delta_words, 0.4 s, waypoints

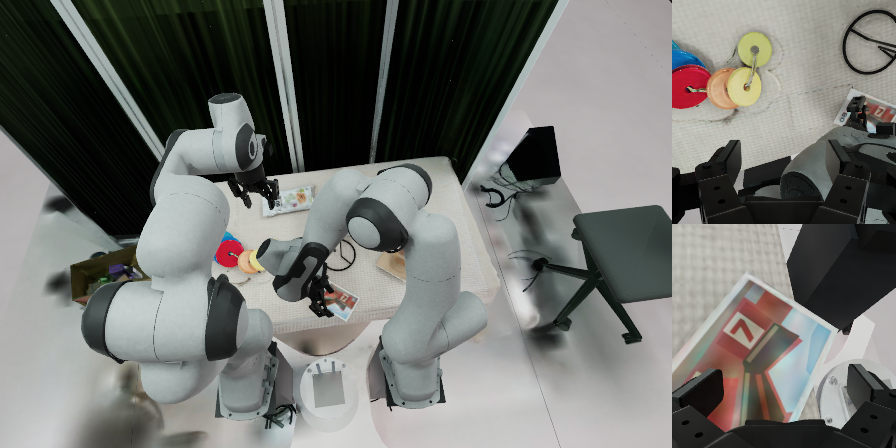R -18 1167 376, 59 77 -24, -5 -27 -96, 85. L -221 850 564, 7 98 -19, 98 -10 -15, 59. Camera 1188, 0 86 51, 100 0 0

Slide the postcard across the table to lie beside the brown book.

R right 75 up 2 away 5 ccw 1 tipleft 2 L right 33 down 11 away 3 tipnear 3 ccw 15 open 1
